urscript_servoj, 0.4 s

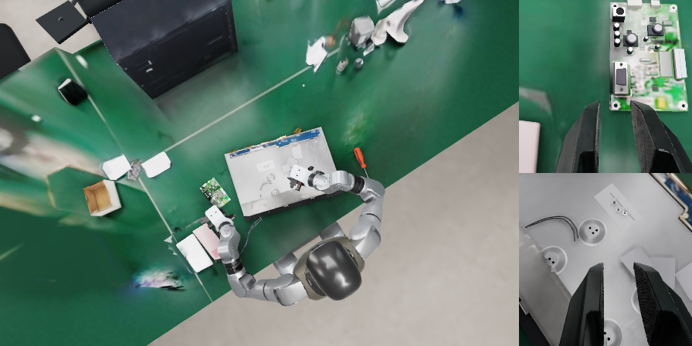R joints -38 -48 18 -24 85 70 -28, 297 -84 98, 55 40 -74, 58 -82 -1, 20. L joints -28 46 -5 -3 -75 61 36, 342 228 40, 63 5 -77, 9 -100 0, 20. Camera 269 75 1338, 8 -5 -100, -55 -84 0
servoj([-0.6586, -0.8416, 0.3060, -0.4255, 1.4830, 1.2215, -0.4942]) # right
rq_move(191) # right
servoj([-0.4825, 0.8096, -0.0849, -0.0460, -1.3086, 1.0625, 0.6358]) # left
rq_move(192) # left

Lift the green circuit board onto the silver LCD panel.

servoj([-0.6887, -0.8196, 0.3430, -0.3873, 1.4201, 1.1914, -0.4571]) # right
rq_move(193) # right
servoj([-0.5186, 0.7882, -0.1255, 0.0124, -1.2373, 1.0051, 0.5771]) # left
